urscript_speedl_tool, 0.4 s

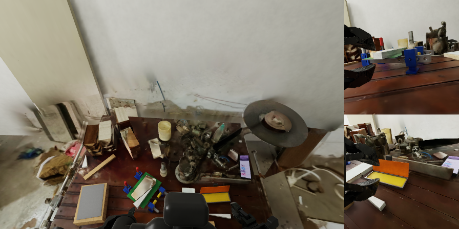R 353 1110 299, -31 60 74, 21 80 -56, 33. L -222 1163 296, 20 17 96, -16 98 -14, 35. Camera 1226, 1 74 68, 100 -1 0

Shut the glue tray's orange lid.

speedl(in_tool([0.000, 0.000, 0.000, 0.00, 0.00, 0.00]), a=5) # right
rq_move(165) # right
speedl(in_tool([-0.004, -0.017, 0.000, 0.00, -0.01, 0.00]), a=5) # left
rq_move(255) # left
